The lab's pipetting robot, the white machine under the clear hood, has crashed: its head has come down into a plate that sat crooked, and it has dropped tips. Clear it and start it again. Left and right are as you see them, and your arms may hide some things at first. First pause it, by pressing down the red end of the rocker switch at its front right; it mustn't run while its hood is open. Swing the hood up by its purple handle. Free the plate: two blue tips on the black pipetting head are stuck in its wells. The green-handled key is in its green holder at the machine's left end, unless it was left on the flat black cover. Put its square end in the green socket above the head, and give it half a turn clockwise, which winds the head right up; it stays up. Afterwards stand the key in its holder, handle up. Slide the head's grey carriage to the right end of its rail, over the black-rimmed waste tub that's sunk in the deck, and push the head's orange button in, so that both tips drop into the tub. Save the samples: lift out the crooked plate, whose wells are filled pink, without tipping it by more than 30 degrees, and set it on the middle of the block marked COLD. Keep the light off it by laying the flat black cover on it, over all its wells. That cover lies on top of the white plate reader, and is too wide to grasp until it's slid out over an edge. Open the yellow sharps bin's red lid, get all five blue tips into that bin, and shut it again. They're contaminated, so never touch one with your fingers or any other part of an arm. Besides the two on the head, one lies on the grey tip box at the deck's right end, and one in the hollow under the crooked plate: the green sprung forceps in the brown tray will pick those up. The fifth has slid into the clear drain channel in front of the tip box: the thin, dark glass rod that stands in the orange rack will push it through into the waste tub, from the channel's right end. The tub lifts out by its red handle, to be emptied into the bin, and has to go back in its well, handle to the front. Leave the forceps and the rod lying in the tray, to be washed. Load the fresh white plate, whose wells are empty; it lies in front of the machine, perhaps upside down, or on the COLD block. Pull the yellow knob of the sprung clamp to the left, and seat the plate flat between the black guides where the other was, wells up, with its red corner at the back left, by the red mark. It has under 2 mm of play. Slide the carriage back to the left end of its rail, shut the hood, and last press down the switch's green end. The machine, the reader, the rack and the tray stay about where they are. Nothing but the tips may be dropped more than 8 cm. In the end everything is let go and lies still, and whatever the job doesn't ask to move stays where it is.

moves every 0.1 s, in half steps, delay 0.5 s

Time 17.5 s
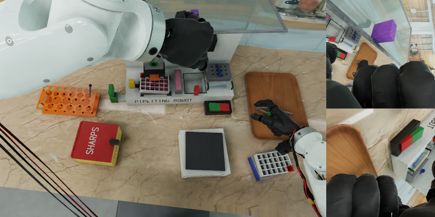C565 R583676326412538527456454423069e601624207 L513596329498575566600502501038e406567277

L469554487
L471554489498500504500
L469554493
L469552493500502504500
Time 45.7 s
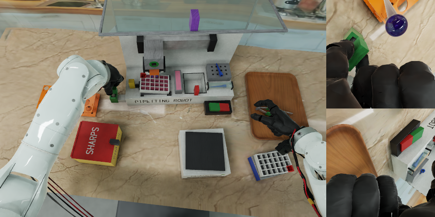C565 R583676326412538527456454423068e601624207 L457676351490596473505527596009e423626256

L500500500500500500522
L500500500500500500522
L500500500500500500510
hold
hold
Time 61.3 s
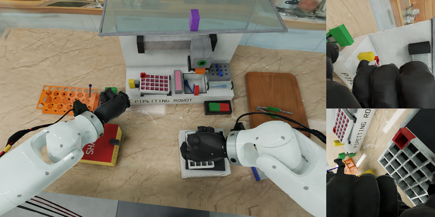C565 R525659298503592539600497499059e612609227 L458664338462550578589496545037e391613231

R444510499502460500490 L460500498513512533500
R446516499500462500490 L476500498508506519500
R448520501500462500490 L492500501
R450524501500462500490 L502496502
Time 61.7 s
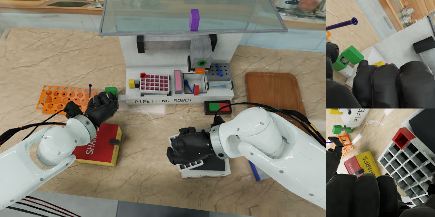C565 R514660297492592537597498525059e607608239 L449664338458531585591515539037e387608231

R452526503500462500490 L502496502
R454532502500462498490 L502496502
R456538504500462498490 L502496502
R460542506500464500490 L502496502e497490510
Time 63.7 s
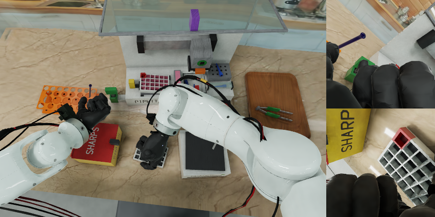C565 R487689297466593516540499592059e558604271 L444663338458520589589527536037e385603232

hold
R500500500500500500514
R500500500500500500511
R500500500500500500510
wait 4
R502502498500500500523
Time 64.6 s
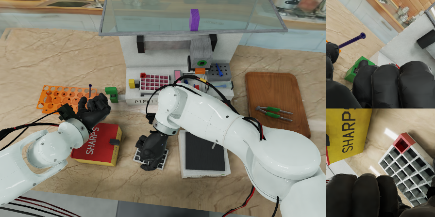C565 R486689297466593517540498592066e558604272 L444663338458520589589527536037e385603232

R502502498500500500523
R500500498500500500510
R500500500
hold
hold
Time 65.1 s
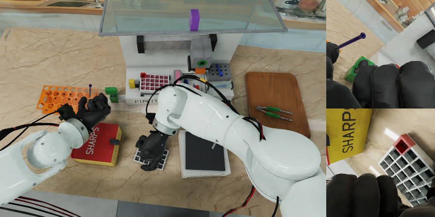C565 R486689297466593517540498592079e558604272 L444663338458520589589527536037e385603232

hold
R500486500
R500472500
R498468504
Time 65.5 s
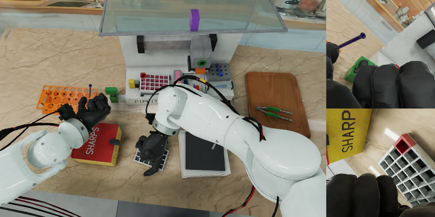C565 R486689297466593517540498592089e558604272 L444663338458520589589527536037e385603232

R499478506
R498482504e503476512
R498482502e501472514 Le497492508
R504484504 Le497490508
R502484502
R500484502
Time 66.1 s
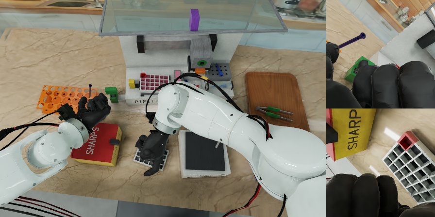C565 R487685297466593517540498592089e561602273 L444663338458520589589527536037e385603233

R498482502
R498486502e497478508
R498492504e495482509
R504500504
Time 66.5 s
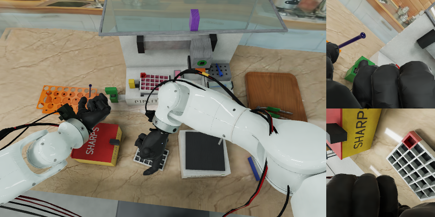C565 R487682297466593516540498592089e562598274 L444663338458520589589527536037e384602233

R496498500
R496498500
R496498500
hold
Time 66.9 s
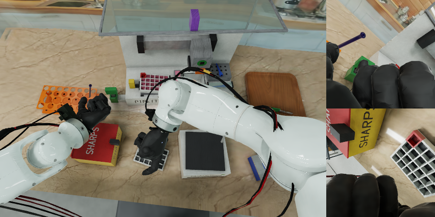C565 R487680297466593516541499591089e563596275 L444663338458520589589527536037e384602233

hold
hold
hold
R500500520496516500500
R500502538492532501500
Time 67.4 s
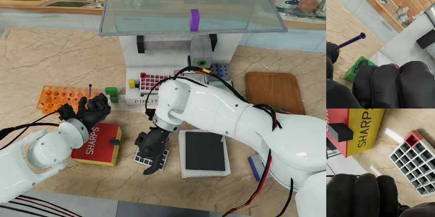C565 R487680297466593517540498592089e562595275 L444663338458520589589527536037e384602234

R500502542490540503500
R504502540488540503500
R506502538488538503500
R504500538488538503500
R505498534488538505500
R505498534488540505500
R507498529488538505500e527506491
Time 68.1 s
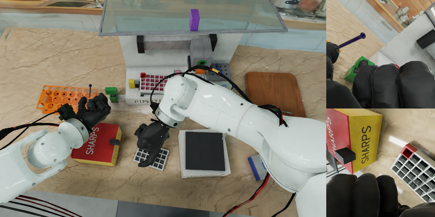C565 R486679305469593519561504579089e564597274 L444663338458520589589527536037e384602234

R504496526488538505500e527506491
R510498525488536501500
R506494524486536503500
R504494524488536505500
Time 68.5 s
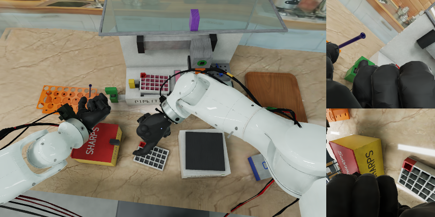C565 R486679313472594520581512558089e568600273 L444663338458520589589527536037e384602234

R506494524489536507500
R508494521487538507500
R508492521486538505500
R508492519486536505500
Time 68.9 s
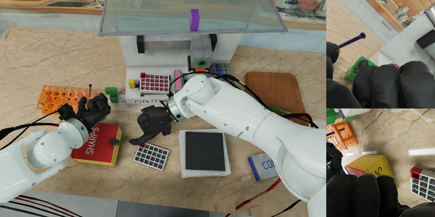C565 R487678319475595520592517535089e572601271 L444663338458520589589527536037e384602234

R506490520486536505500
R508492519486536505500
R508490519487536507500
R510492519487536507500
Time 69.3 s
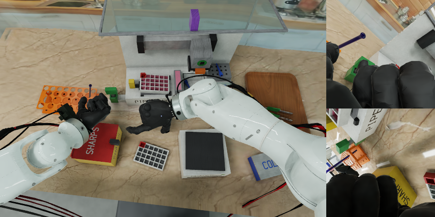C565 R488677325477595519597522507089e577604267 L444663338458520589589527536037e384602234

R508492521488536505500
R508490521488536505500
R508488519487536507500
R510490521487536507500
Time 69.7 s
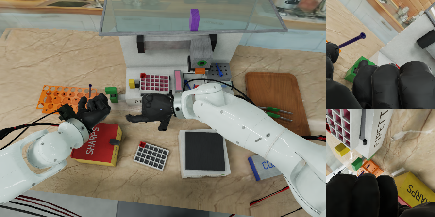C565 R490675330479596516594525475089e581609263 L444663338458520589589527536037e384602234

R510492523487536507500
R510492523487536507500
R508490523486536505500
R506490524486534505500
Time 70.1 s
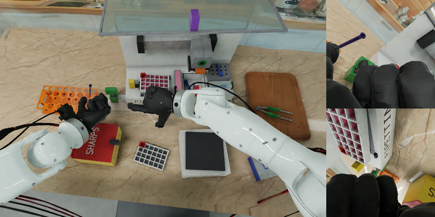C565 R491673335479597513584524452089e583612259 L444663338458520589589527536037e384602234

R504488526489534507500
R509490527489536507500e479520492
R509492527487536507500e473520494
R507492528485536507500
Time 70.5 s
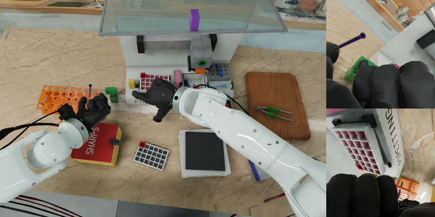C565 R494672341479597509564520426089e582615257 L444663338458520589589527536037e384602234

R509494531485536507500
R511494533487532507500
R511498529488528505500
R508496525492522503500
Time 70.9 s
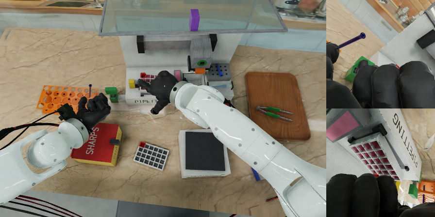C565 R497670346478597506544516412089e579618256 L444663338458520589589527536037e384602234

R506494522494518503500
R506496518494514505500
R505498516494512505500
R507498515496512502500
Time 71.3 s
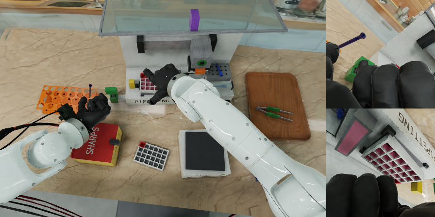C565 R499670352475597502521507402089e574619257 L444663338458520589589527536037e384602234

R505496516496512502500
R505496516494512503500
R503498512496508500500
R501496506
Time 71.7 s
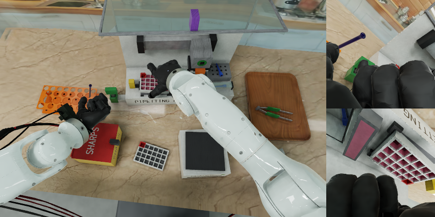C565 R500669356473596500508503400089e570619259 L444663338458520589589527536037e384602234

hold
hold
hold
R500518502502498502500
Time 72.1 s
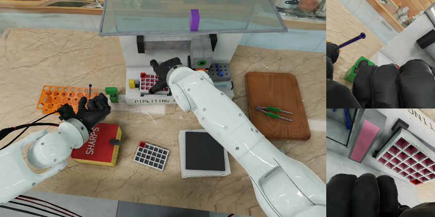C565 R502670359472596499500499400089e567618260 L444663338458520589589527536037e384602234

R498536502504498504500
R500544496
R497538492
R495520494498498500460
R498510496498498500460
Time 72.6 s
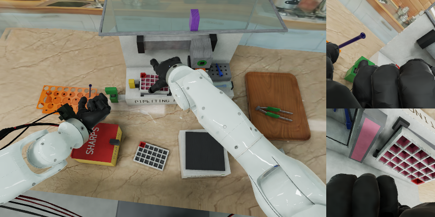C565 R501670360472596500500500400089e566618260 L444663338458520589589527536037e384602234

R500504498500500500460
R504506498500500500460
R504506498500500500460
R504506498500500498460
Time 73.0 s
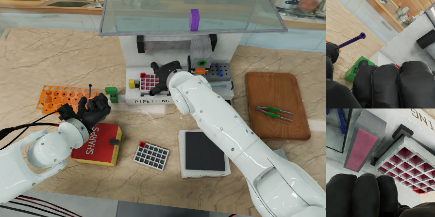C565 R501676359471596500501501400066e565619259 L444663338458520589589527536037e384602234

R496506496
R486504497
R488482497499500494490
R492460497499500486490
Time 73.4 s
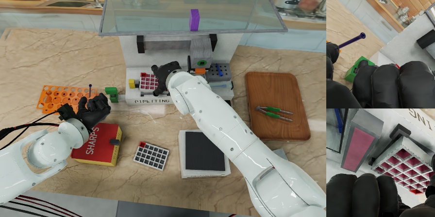C565 R501676360470595501501501400063e565619260 L444663338458520589589527536037e384602234

R492444499500498484490
R490438501503498486490
R492458505505498493490
R495480507
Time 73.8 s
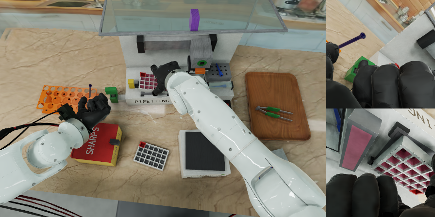C565 R500675360473596501500501400063e564619260 L444663338458520589589527536037e384602234

R500494504
R498494502
R498494502
R498494502
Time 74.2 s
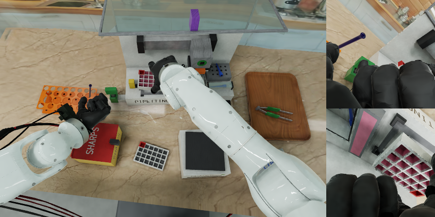C565 R499666359482598501501501400062e564616263 L444663338458520589589527536037e384602234

R498496502
R498496502
hold
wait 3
R521468472
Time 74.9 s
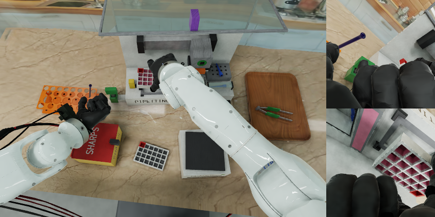C565 R499666359482598501501501400062e566616262 L444663338458520589589527536037e384602234

R541436444500500498490
R552420435
R554420435500500498490
R555432445500498498490
R556442455502498498490
R557472466500496496490
R556494473500494496490
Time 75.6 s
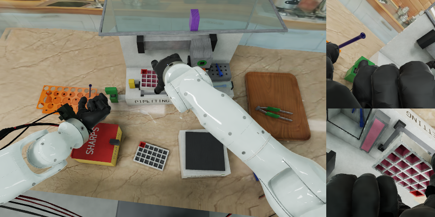C565 R504657352483599501501501400062e573616260 L444663338458520589589527536037e384602234

R556514477
R554520479500496498490
R552526479
R554528479498496498490
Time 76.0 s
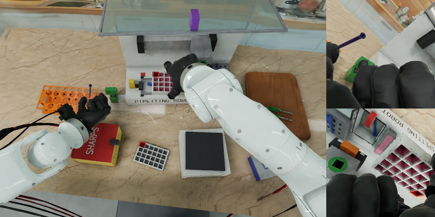C565 R515644341485599501503501400062e587614255 L444663338458520589589527536037e384602234

R552528477
R554528477500496498490
R552528475
R552528473498498498490
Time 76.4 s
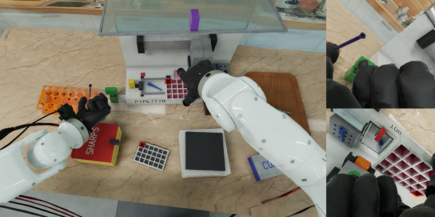C565 R526647336487599501507502400062e597613247 L444663338458520589589527536037e384602234

R550526473498496498490
R552524473
R553526471498498498490
R551526469
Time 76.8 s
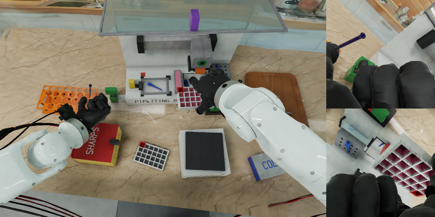C565 R536652332488599501510502401062e604611239 L444663338458520589589527536037e384602234

R552524471498498498490
R551522469498496498490
R551522469
R551522469500498498490e522478458
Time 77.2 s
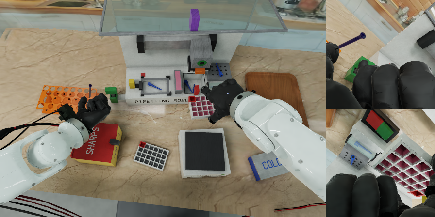C565 R545656326488599500513501401062e611608231 L444663338458520589589527536037e384602234

R551522467
R551522467498498498490
R551522465
R551520467498498498490
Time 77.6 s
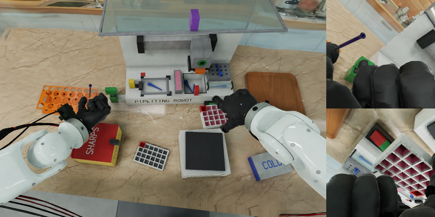C565 R555660321489599499515501401062e616603224 L444663338458520589589527536037e384602234

R551520465498496498490
R553520467
R555520467498498498490
R553520465
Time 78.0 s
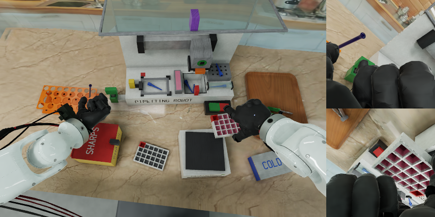C565 R564664315489599499518501402062e621597216 L444663338458520589589527536037e384602234

R553522465498498498490
R553522463
R555522461498498496490
R553522461
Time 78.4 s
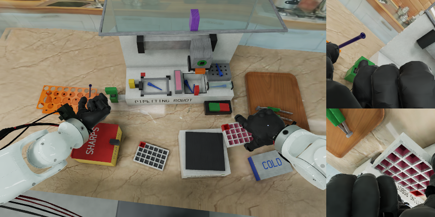C565 R572667309489599499520501402062e623590212 L444663338458520589589527536037e384602234

R553522461
R553520461496498498490
R536514475
R532512479
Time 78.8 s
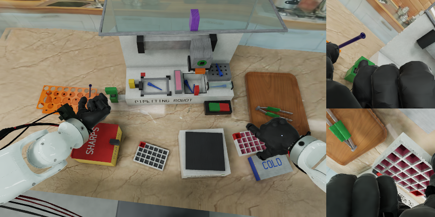C565 R583670303490599500523502403062e625581208 L444663338458520589589527536037e384602234

R528510477
R534514475498500498490
R523510484
R519508486
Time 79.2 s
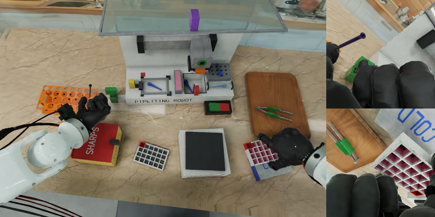C565 R591673296491600498524500403062e626575206 L444663338458520589589527536037e384602234

R517506486
R519508486498498498490
R517508486
R517506486
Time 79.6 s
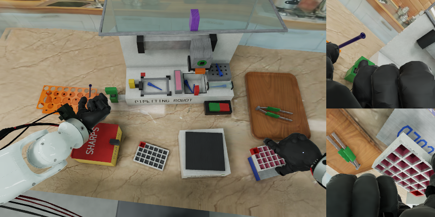C565 R595674293491600498524501403062e626573205 L444663338458520589589527536037e384602234

R517506486
R515506491
R509506493
R506504495
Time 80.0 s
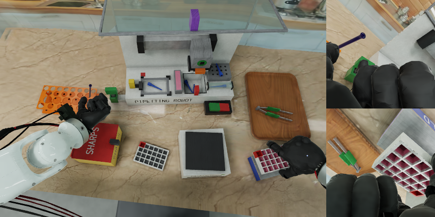C565 R598675291491600498526501403062e626571205 L444663338458520589589527536037e384602234

R504502496
R504502498
R504502498
R504502498
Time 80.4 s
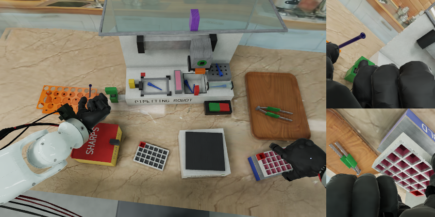C565 R600675290491600498526500403062e626570205 L444663338458520589589527536037e384602234

hold
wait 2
R500518502
R500536504502500502490
R496536502
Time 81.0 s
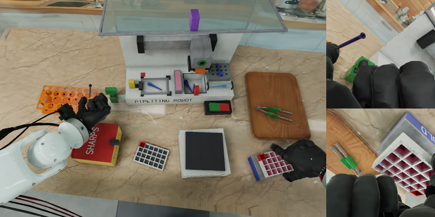C565 R600676289491600498525500403062e626571205 L444663338458520589589527536037e384602234

R496526498
R496510500500500500532
R498504502500500500532
R498502502500500500525
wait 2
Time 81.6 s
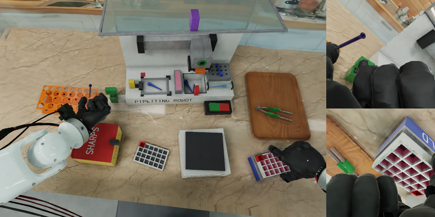C565 R601682290491600498526501403062e626575205 L444663338458520589589527536037e384602234

hold
hold
R500480502
R500460502
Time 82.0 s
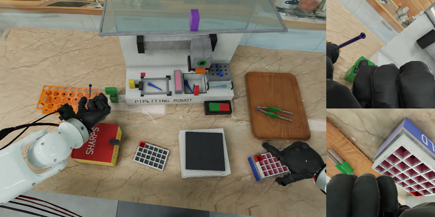C565 R601682289491600498526500403089e626576205 L444663338458520589589527536037e384602234

R502450502
R502450502
R500470502
R500488502
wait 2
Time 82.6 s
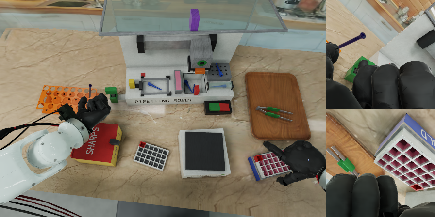C565 R600677289490600498525500403089e626572205 L444663338458520589589527536037e384602234

hold
R481492510486502501493
R459488518474504502493
R443478534474504502500
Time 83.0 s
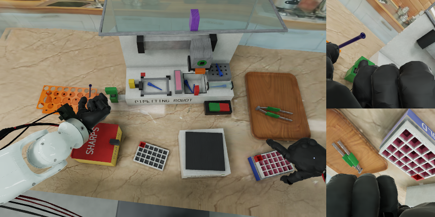C565 R600673290491600498526500403089e626568205 L444663338458520589589527536037e384602234

R443478534474506502500
R443476534474506504500
R443478534474506504500
R443478534474508504493
R443478534474510504493
R443478532474510502500
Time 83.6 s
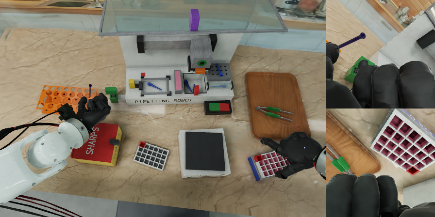C565 R594672291491597478521480404084e626574206 L444663338458520589589527536037e384602234

R443478532476512502500
R442480528474512504490
R442482522472514505490
R441482518474516502500
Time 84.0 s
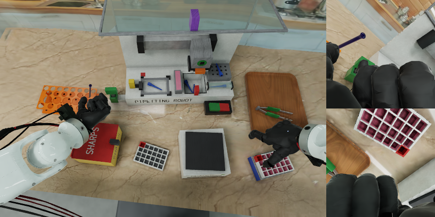C565 R582668296487588455515457411077e623590215 L444663338458520589589527536037e384602234

R441482514476518504500
R441484510476520504494
R444486505476522504493
R443486495481524508489
